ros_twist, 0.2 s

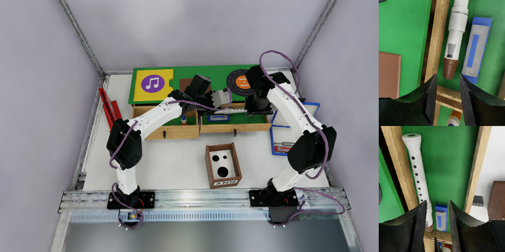R 329 -213 185, 21 -17 -96, -98 1 -22, 31. L 359 -47 173, 35 -63 -69, -93 -19 -30, 32. Camera -178 35 956, 50 1 -87, -1 -100 -2

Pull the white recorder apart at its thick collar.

right_twist: {linear: {x: 0.045, y: 0.029, z: -0.040}, angular: {x: -0.02, y: 0.01, z: 0.01}}
right_gripper: {position: 0.031}
left_twist: {linear: {x: 0.013, y: -0.028, z: -0.022}, angular: {x: 0.04, y: -0.01, z: -0.18}}
left_gripper: {position: 0.031}
